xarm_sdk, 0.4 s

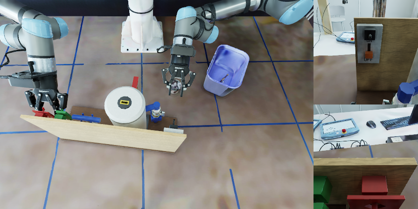R 606 -339 213, 70 -11 -71, -16 -99 -1, 56. L 523 138 211, 84 -15 -51, -18 -98 0, 44. Camera 849 21 817, -42 6 -91, 5 100 4
right.set_servo_cartesian([605.5, -339.4, 212.8, -179.1, -44.9, -10.0])
right.set_gripper_position(539)
left.set_servo_cartesian([522.6, 138.2, 210.7, -179.6, -59.1, -10.8])
left.set_gripper_position(423)

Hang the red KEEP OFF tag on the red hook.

right.set_servo_cartesian([605.2, -338.9, 212.3, -179.2, -44.8, -9.9])
right.set_gripper_position(151)
left.set_servo_cartesian([614.4, 118.1, 225.8, -180.2, -60.1, -9.4])
left.set_gripper_position(361)
